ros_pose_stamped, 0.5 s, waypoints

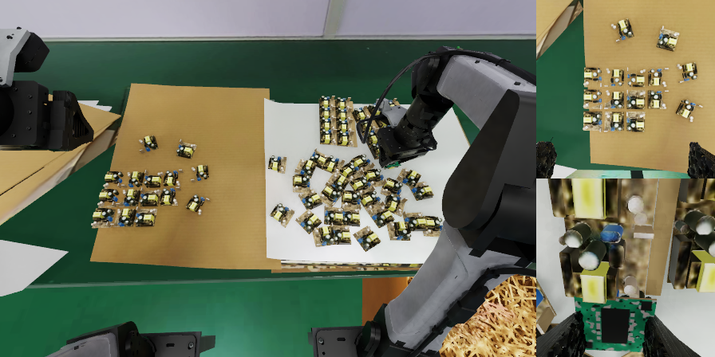R 371 -315 16, -1 0 -100, 19 -98 0, 35. L 275 256 248, 44 0 -90, -1 -100 -1, 81. Camera 45 -18 523, 49 -2 -87, -3 -100 1
right_pose: {position: {x: 0.3711, y: -0.3147, z: 0.0161}, orientation: {x: -0.996, y: -0.094, z: 0.004, w: 0.001}}
right_gripper: {position: 0.0352}
left_pose: {position: {x: 0.2754, y: 0.2557, z: 0.2478}, orientation: {x: -0.974, y: 0.005, z: -0.227, w: 0.002}}
left_gripper: {position: 0.0807}

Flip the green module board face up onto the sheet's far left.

right_pose: {position: {x: 0.3721, y: -0.3096, z: 0.0516}, orientation: {x: -0.996, y: -0.094, z: -0.002, w: 0.003}}
right_gripper: {position: 0.0000}
left_pose: {position: {x: 0.2889, y: 0.2367, z: 0.2397}, orientation: {x: -0.969, y: -0.007, z: -0.242, w: -0.046}}
left_gripper: {position: 0.0795}
